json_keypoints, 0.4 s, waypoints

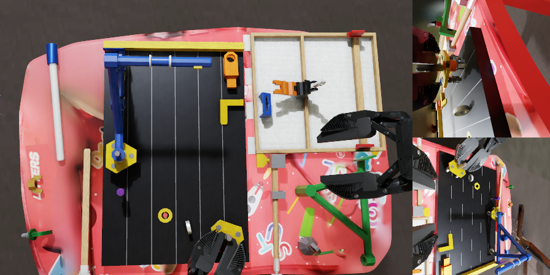R 360 -227 198, -3 76 -65, 100 4 0, 50. L 227 -87 76, 75 -43 -50, 49 87 0, 11. Camera 301 7 858, 14 -8 -99, -1 -100 8
{"right": {"points": [363.7, -317.7, 276.3, 325.1, -228.0, 198.2, 395.5, -225.3, 198.3]}, "left": {"points": [136.3, -35.4, 135.5, 234.4, -73.4, 75.9, 219.2, -100.3, 75.9]}}

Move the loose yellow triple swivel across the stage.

{"right": {"points": [364.1, -318.2, 276.2, 325.6, -228.7, 197.9, 395.4, -225.7, 198.2]}, "left": {"points": [135.7, -36.0, 133.3, 236.1, -69.5, 73.1, 215.6, -105.6, 73.2]}}
